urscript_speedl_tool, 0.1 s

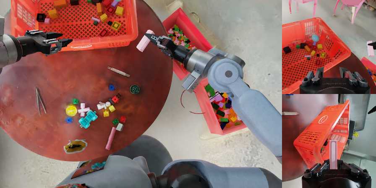R 24 761 340, -72 38 58, -41 -91 9, 18. L -237 693 306, 48 73 48, 83 -21 -51, 42. Camera 1561, 0 98 18, 100 0 0

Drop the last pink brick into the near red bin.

speedl(in_tool([-0.062, -0.234, -0.160, 0.37, -0.16, 0.20]), a=5) # right
rq_move(255) # right
speedl(in_tool([-0.009, -0.009, -0.019, 0.00, 0.00, 0.00]), a=5) # left
rq_move(151) # left
